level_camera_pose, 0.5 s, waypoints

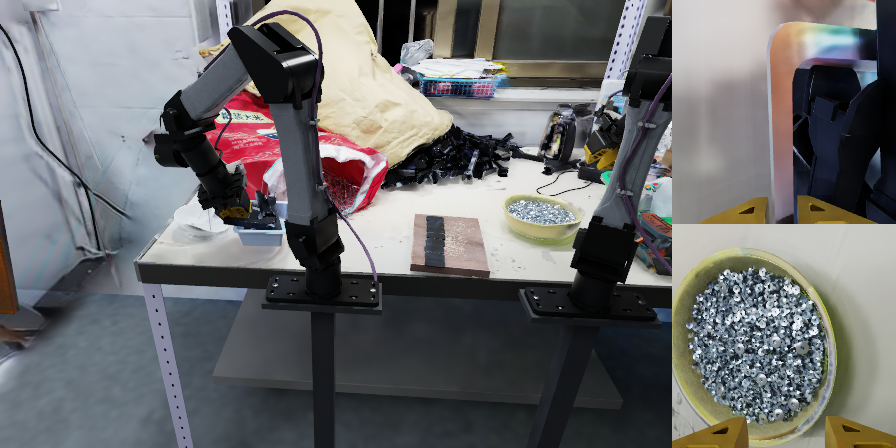R 571 358 964, -40 88 26, 91 40 6, 24. L -199 445 868, 34 91 23, 94 -35 -1, 6. Camera 521, 0 47 88, 100 0 0
R643589491460588526591540506024 L450611467534591523594465499006

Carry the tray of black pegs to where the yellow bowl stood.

R643589491460588526591540506025 L444616467540589520591459497001
